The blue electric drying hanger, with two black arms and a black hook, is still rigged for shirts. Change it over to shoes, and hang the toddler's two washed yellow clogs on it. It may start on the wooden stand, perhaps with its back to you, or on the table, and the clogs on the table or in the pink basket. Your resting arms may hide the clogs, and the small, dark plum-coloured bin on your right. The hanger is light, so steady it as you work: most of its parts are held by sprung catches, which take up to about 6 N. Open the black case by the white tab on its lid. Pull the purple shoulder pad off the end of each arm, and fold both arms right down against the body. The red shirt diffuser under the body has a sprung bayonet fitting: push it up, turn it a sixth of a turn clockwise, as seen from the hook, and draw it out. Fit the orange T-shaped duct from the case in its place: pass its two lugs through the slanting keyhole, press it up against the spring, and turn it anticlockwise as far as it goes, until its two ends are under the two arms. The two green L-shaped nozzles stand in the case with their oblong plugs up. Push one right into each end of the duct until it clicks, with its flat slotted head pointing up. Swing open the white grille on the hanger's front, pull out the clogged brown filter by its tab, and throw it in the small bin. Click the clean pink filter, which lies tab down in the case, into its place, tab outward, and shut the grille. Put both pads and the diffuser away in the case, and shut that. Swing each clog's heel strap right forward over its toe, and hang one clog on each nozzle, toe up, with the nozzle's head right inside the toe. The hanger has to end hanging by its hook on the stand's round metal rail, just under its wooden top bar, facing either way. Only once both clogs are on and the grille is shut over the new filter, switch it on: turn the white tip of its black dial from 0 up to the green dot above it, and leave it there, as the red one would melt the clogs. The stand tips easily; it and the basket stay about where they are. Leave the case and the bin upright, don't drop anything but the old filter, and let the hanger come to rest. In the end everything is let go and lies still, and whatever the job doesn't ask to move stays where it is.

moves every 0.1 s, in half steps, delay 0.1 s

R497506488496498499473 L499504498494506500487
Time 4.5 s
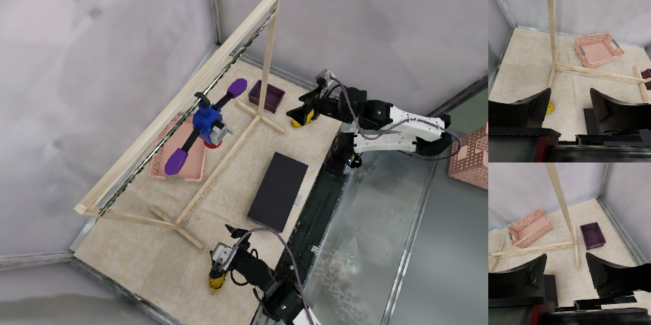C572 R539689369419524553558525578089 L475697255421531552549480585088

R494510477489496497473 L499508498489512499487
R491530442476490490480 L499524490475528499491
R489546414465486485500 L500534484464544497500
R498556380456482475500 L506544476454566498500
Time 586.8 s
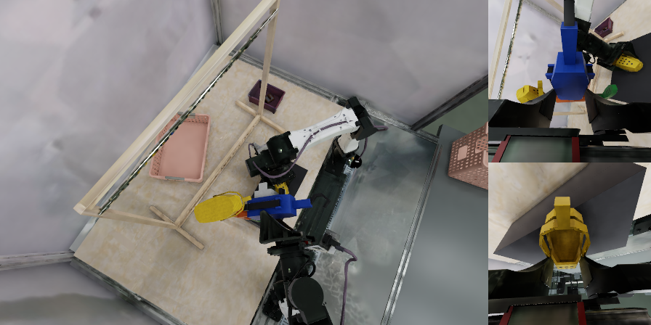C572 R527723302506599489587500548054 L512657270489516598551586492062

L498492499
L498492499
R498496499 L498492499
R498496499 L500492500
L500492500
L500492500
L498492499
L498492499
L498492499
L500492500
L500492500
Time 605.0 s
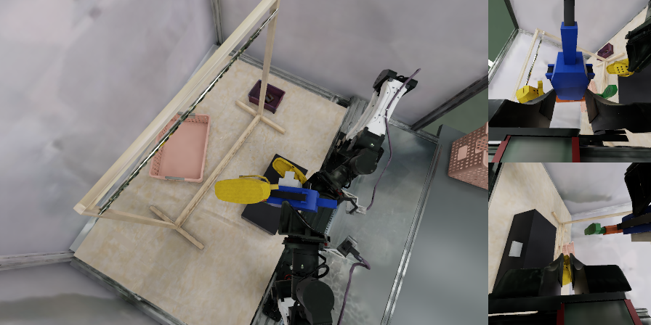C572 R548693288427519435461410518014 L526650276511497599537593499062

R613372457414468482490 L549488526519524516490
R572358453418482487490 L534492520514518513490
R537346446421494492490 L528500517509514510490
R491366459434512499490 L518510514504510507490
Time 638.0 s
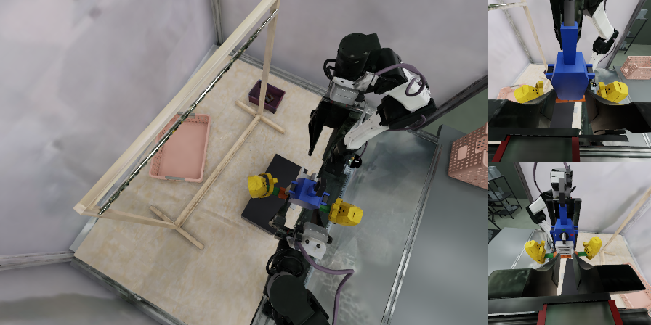C572 R537625298465507407406501535028 L529639275535502594594500465062

R509504504
R507506502
R505508503
R505508503
R505508503
R505506503
R505506503
R505506503
R505506503
R507506502
R507506502
R501506504498506494500
R494506508496508495500
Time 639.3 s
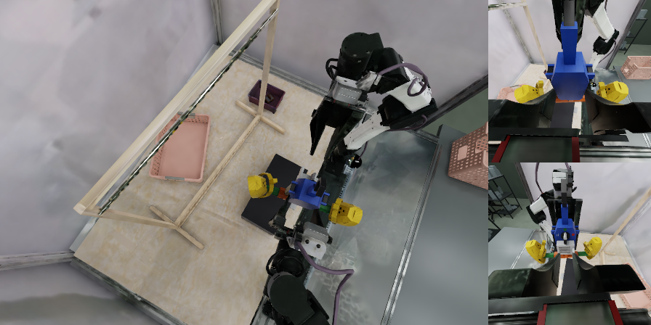C572 R538625298465507407406501535028 L529639275535502594594500465062

R483504515490516492500
R471498522483524492500
R460492529475532490500 L495504504500496500490
R453482533466538491500 L489508505500492500490
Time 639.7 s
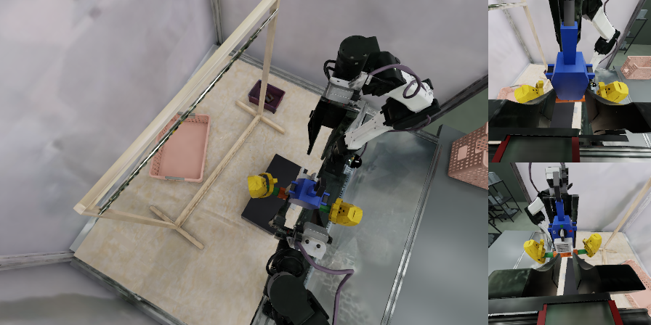C572 R536628300459505409409508541028 L529639275535502594594500465062

R448474537456542491500 L473514514500478500490
R445468542450546493500 L458520520498466499490
R446460546438548492500 L438526525497452497490
R446450552428550495500 L421526528495440497490
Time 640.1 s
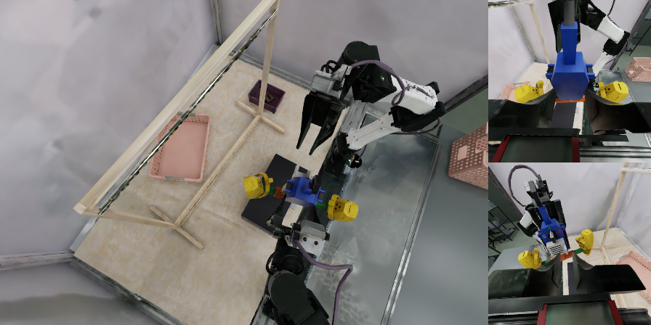C572 R530630305445495416418521553028 L526640277528503596596500472062

R447442558415552494500 L403530531495432495490
R449432564408552496500 L392530531495426495490
R447426570401554496500 L387528527495424495490
R444424577399556494500 L383524526495424497490
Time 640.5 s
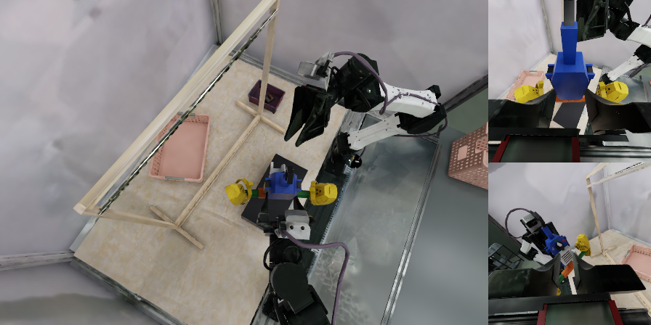C572 R522629311427476436434546559028 L516646281501508600600498500062

R439430581402560491500 L382516524498424499490
R433440580408562488500 L383510519499424498490
R436460576422560486500 L386496515504424501490
R435480572435556482500 L389482512511424501490
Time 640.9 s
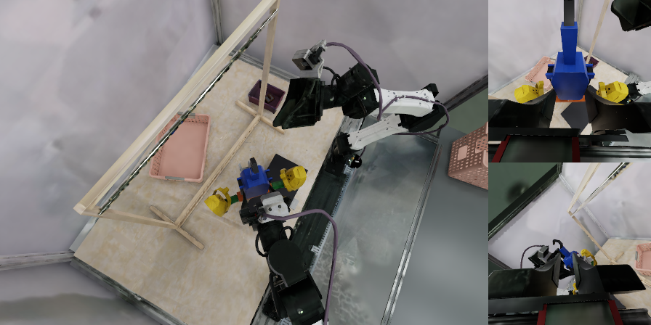C572 R514622319413462469451572550028 L501653285469518593595498532062

R450488561455546485500 L393474510514424505490
R468486550466536489500 L395468510516424506490
R485486537478526494500 L400462513517428508490
R494486524485516498500 L402458512519430509490
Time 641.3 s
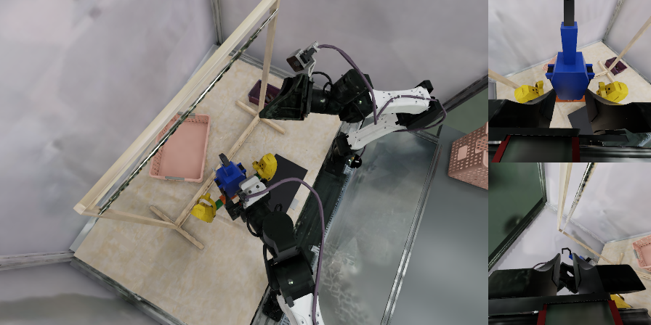C572 R507622325406465494466584542028 L487660290442524577580501560062

R495490514491510498500 L401448517522440511490
R496492509493506498500 L401442517524448512490
R497492505494506500500 L403436524524462512490
R497490505494504500500 L403436531524474512490
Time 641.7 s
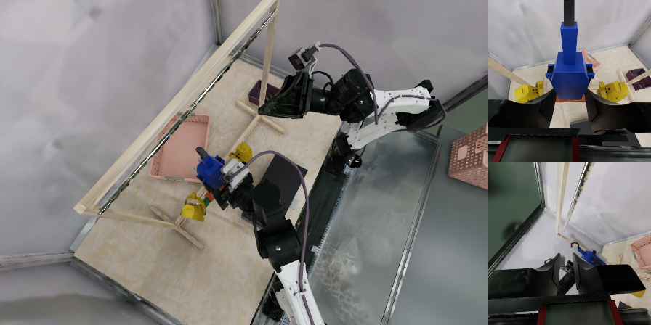C572 R506622327406466499469586541028 L475664296425525561564505577062

R497490505494504500500 L403436531524482512490
R499490502494502502500 L408436533522488511490
R499490502 L424436533520494511490
R499490502 L438434531520498511490
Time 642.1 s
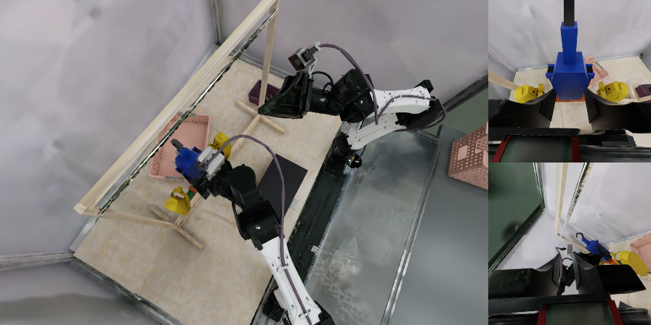C572 R506622327406466500469586541028 L460665302419524554557504582062

R499490502 L460434521520500513490
R499490502 L472434510518500512490
R499490502 L484432500518500514490
R499490502 L488428495518498514490
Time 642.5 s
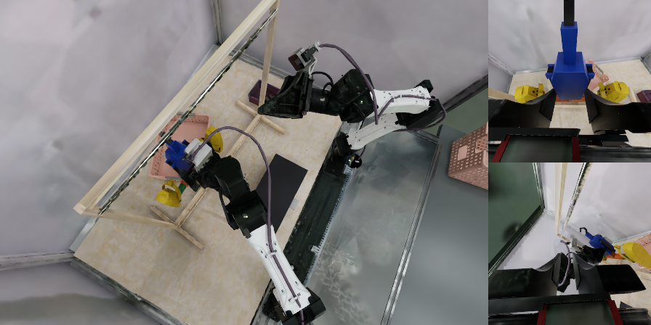C572 R506622327406466500469586540028 L454665307420524555557503582062

R501490502 L489432491516498512490
R502492501 L491432490516498512490
R502496501 L492438488515496510490
R502498501502500501500 L494444485515496510490
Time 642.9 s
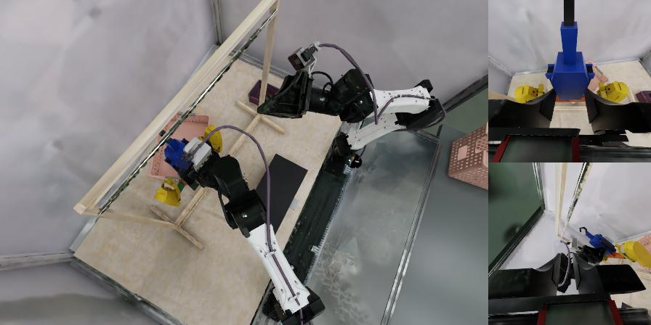C572 R506621327406466501469587540028 L454664308420523555557502582062

L494446485513496511490
L494446485513496509490
L494446485513496509490
L494446485513496511490
R502496501 L494446485513496511490
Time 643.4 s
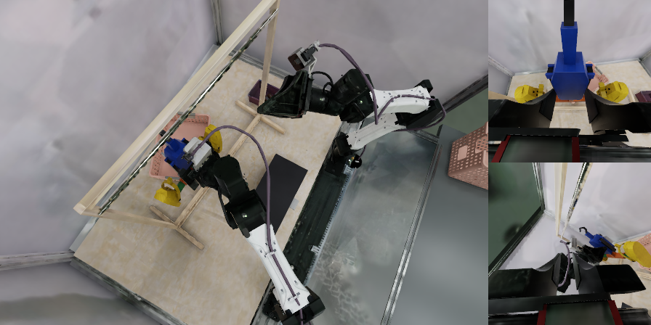C572 R506621327406466501469587540028 L454664308420523555557502582062

R502498499 L494446485513496509490
L494446485513496509490
L494446485513496511490
L494446485513496511490
L494446485513496509490
L494446485513496509490
L494446485513496511490
L494446485513496511490
R500500500 L500500500500500500490
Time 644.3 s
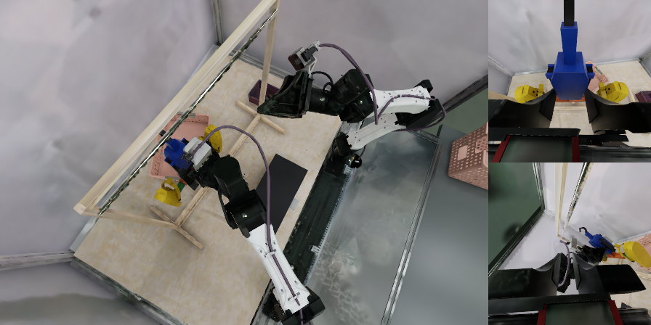C572 R506621327406466501469586540028 L454664308420523555557502582062

hold
hold
L499494496
L499472488507498504490
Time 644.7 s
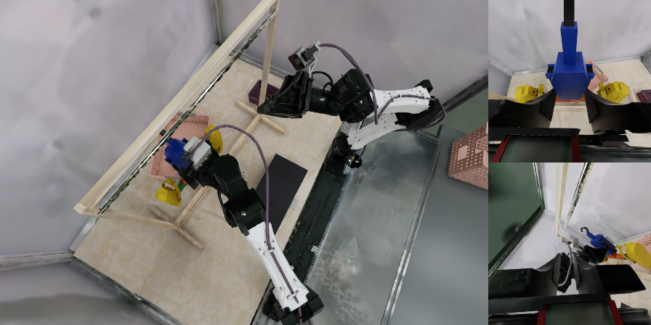C572 R506621327406466501469586541028 L454666309420525555558503582062

L497442480515494510490
L495428474518494512490
L495430474518494512490
L496430476518494512490
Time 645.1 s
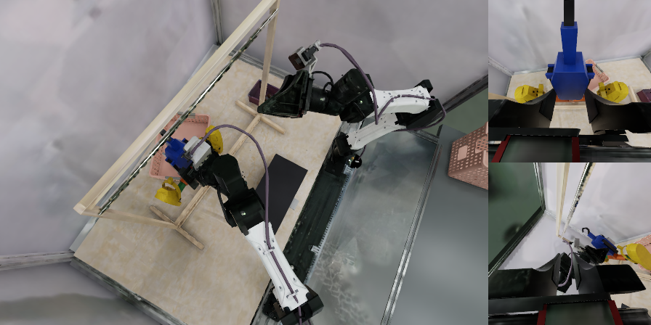C572 R506621327406465501469586540028 L454666309421525555558503582062

L496430476518494512490
R498504501 L496430476518494512490
R498504501 L496430476518494512490
R500504500 L496430476518494512490
R499504498 L496432476518494512490
R499504498 L496436478515494510490
R499504498 L498448484513496509490
R498504501 L497466490508496506490
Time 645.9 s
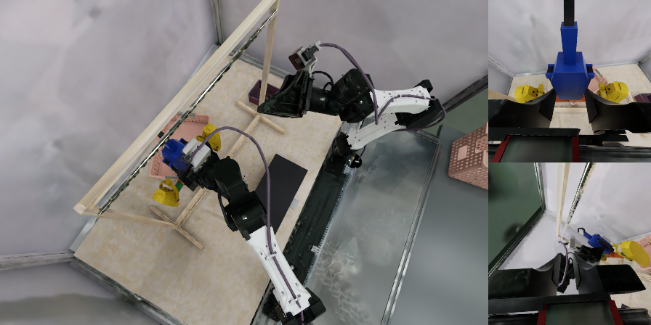C572 R506621327406465501469586540028 L453661307419520555556501583062

R498504501 L497484497
R498504501 L499492496
R500504500 L499492498
R500504500 L499492498
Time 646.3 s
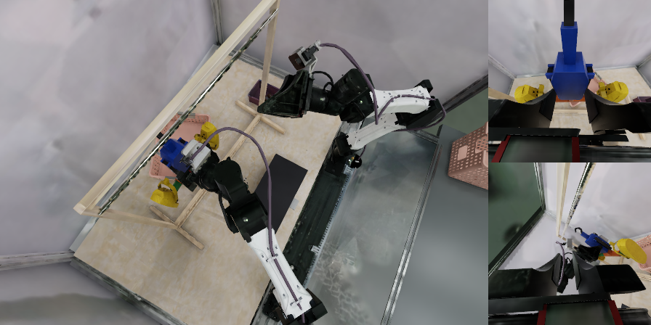C572 R506621327406465501469586540028 L453659306418517555556500583062

R498504501 L499492498
R499504498 L499492498
R499504498 L499492498
R500504500 L499492498
R498504501 L500492500
R498504501 L500492500
R498504501 L500492500
R498504501 L500492500
L500492500
R499502498 L500492500
R501502498 L500494500
L500496500
hold
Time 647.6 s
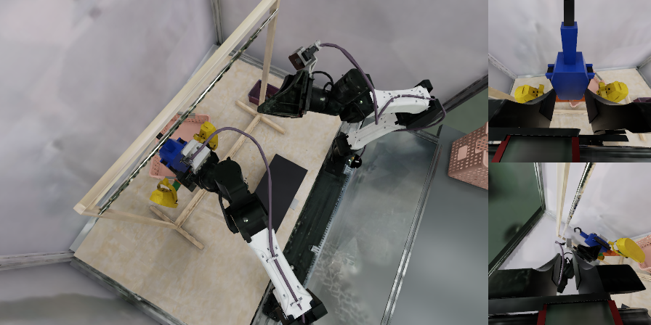C572 R506621327406465501469586540028 L453658306418517554555500583062

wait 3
L501496502
L501490502
L502478501
L504470501
L506468500
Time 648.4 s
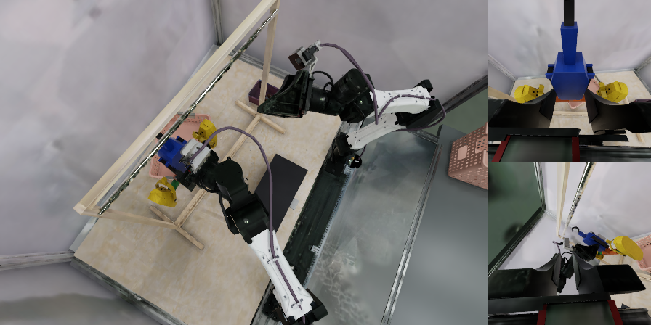C572 R506621327406465501469586540028 L453654305417514555555499583062

L504474501490500494490
L504488505486500494490
L502506514483502490490
L499526521480502489490
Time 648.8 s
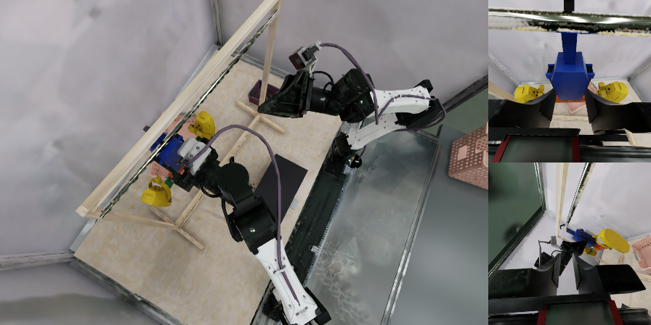C572 R506621327406465501468586540028 L454639302416508554554496584062

R498504501 L499526521480502489490
R498504501 L499530521483502490490
R498504501 L499538521483502490490
L498550521483502490490
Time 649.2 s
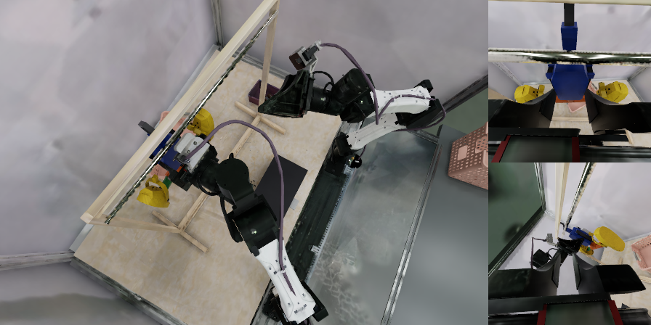C572 R506621327406465501468586540028 L454634302416509554554497584062

R498504501 L496556524483502490490
L495560528483502490490
L493560529483504490490
L493560529485504490490
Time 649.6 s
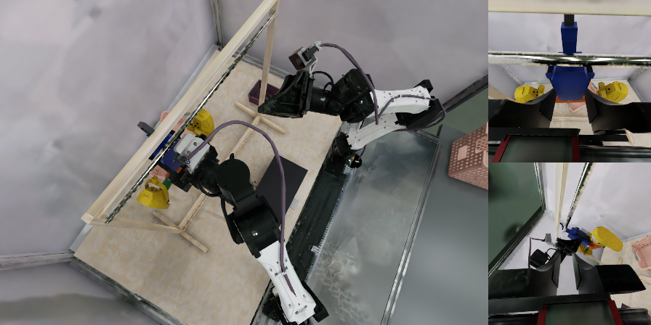C572 R506621327406465501469586540028 L454634301416509553553497585062

L493560529485504490490
L496560532485506490490
L496560532485506490490
L496560532485506490490
L498560532485506490490
L498560532485506490490
L498558530485504490490
L497554528485504492490
L497550526487504491490
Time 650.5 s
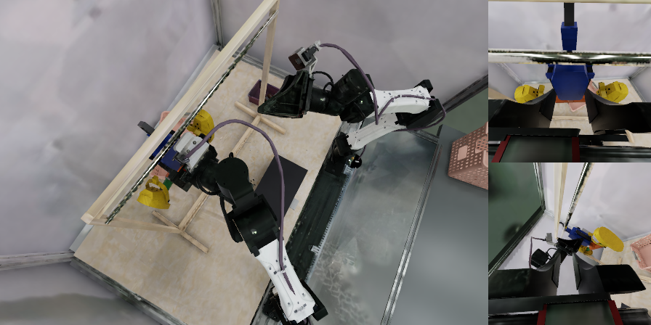C572 R506621327406466501469586540028 L454636302416511553553498585062

L498546523490504492490
L498542521490504492490
L500542523490504492490
L498542523490504492490
L500542523490504492490
L498542521490504492490
L498542521490504492490
L498542521490504492490
L500542523490504492490
L500542523490504492490
L499540521490504492490
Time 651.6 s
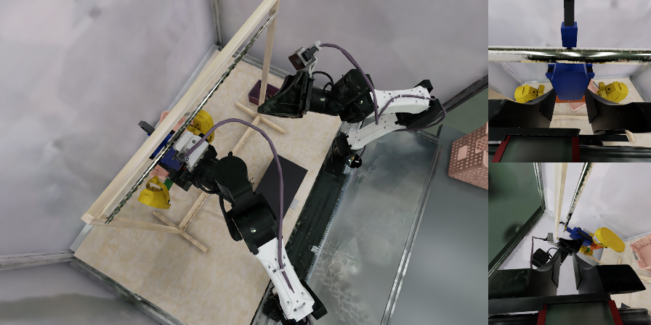C572 R506621327406466501469586540028 L454637302416512553553498585062

L498534517492504494490
L500530516493504496490
L500526515495504495490
L500526515495504495490
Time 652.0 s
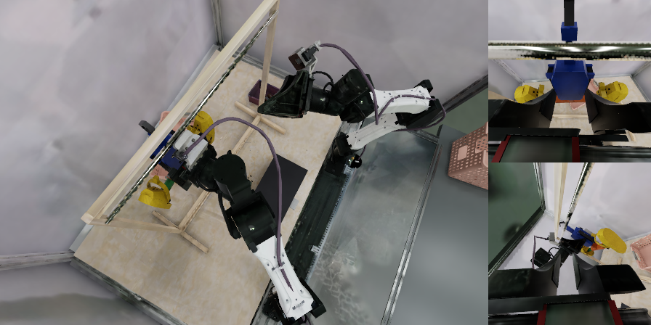C572 R506621327406466501469586540028 L454638303416513553553499585062

L500526515495504495490
L500526516495504495490
L502526516495504495490
L500526515495502495490
L499526513495502495490
L499526511495502495490
L499524511495502495490
L499524511495502495490
L499524511495502495490
L499524511495502495490
L499524511495502497490
L499522511495502497490
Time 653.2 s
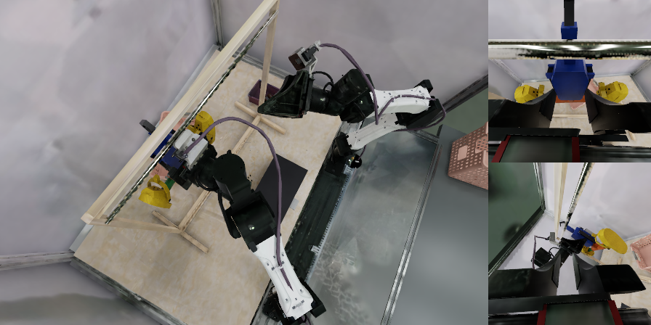C572 R506621327406466501469586540028 L454639303417514554554499584062

L500520508
L500516506
L500516506
L500516506
L500516506
L500516506
L500514506
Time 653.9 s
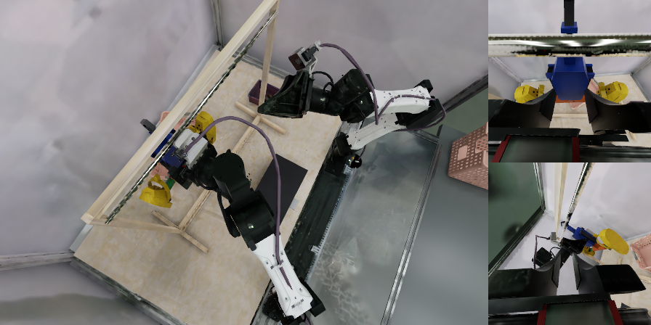C572 R506621327406466501469586540028 L454640304417515554555500584062

L499508504
hold
hold
hold
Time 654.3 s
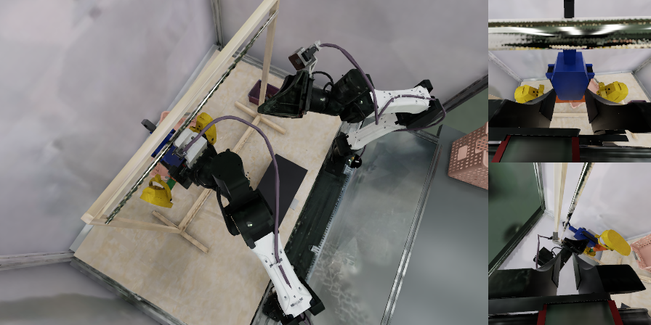C572 R506621327406466501469586540028 L454642304417516554555500584062

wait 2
R503500503 L503498503
R506500507 L505498505
R514500513 L513498511500504500490
R524498518 L521498515
R535496530 L529498521500508500490
R542494532 L533496524500510500490
R544496532 L540494524500510500490
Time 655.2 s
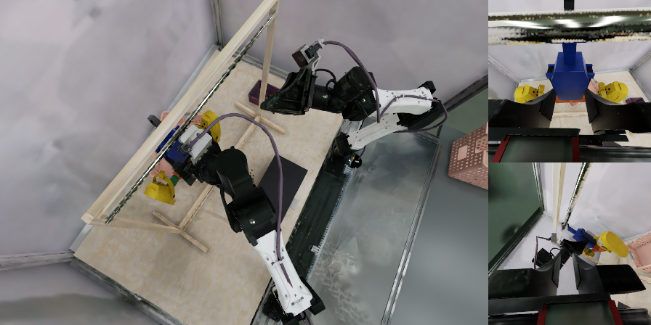C572 R510621332406465503470586542028 L457642307420517557558501581062

R540500526498494499500 L542494526502512499490
R532504518499492498500 L547494529502512499490
R526506512499492496500 L549492528502512501490
R516508506499492496500 L549492526502512501490
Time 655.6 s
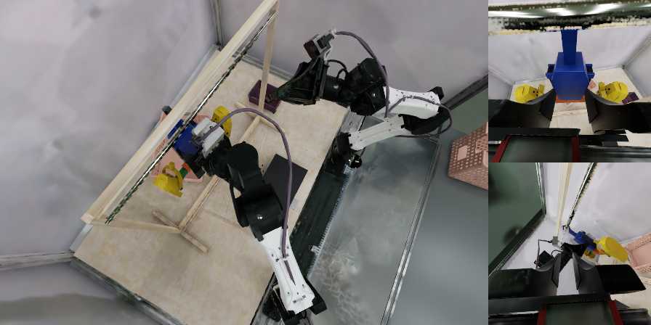C572 R516620338407464504469585542028 L464642312424517563564501577062

R511508501499492496500 L546492523502512499490
R506506498499492496500 L531492514502508499490
R503504495498494499500 L525492510502506499490
R503502495 L522492506502504499490
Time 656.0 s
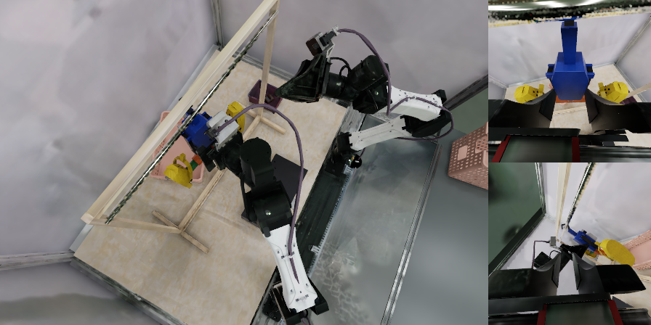C572 R517621339406466503470586541028 L471642316428517567568501573062

R503500495 L522492506502504501490
R505498495 L520492505
R505496495 L516492504502502499490
R505494495 L513492503502502501490
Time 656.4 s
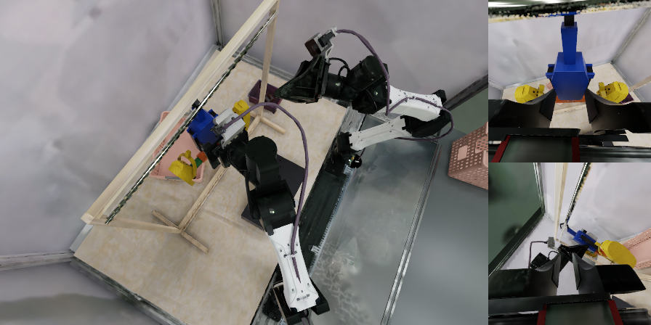C572 R516622339406466503470586541028 L474642318430517569571501571062

R505496495 L515492502
R505496495 L511490501
R505496495 L510490499502502501490
R505494496 L506490498
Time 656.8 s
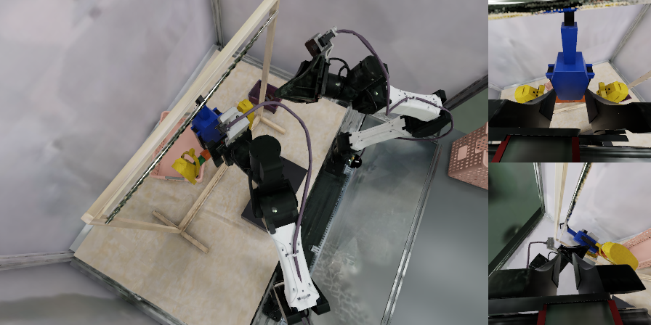C572 R516622339406466503470586541028 L476642319431517571572501569062

R505494496 L503490495
R505494496 L503490495
R505494495 L503490495
R503496495 L503490495
R503496495 L501490496
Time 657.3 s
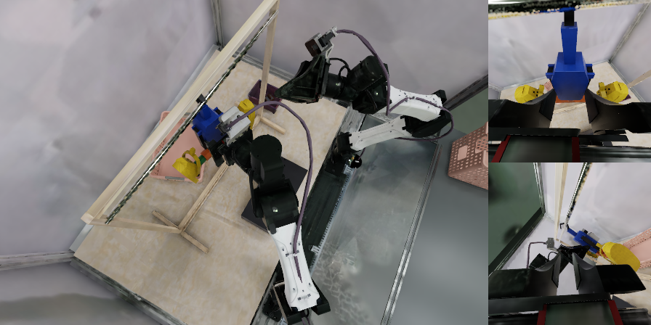C572 R517622339406466503470586541028 L476642319431517571572501569062

R503496497 L501490496
R503496495 L501490496
R503496495 L500490494
R503496495 L498492494
R503496497 L498490494
R503496495 L498492494
R503496495 L498490494
R503496495 L498490494
R503496497 L498490494
R503496497 L498490494
R503496497 L498490494
R503496497 L498490494
R503496497 L498490494
R503496497 L498490494
R502496499 L498490494
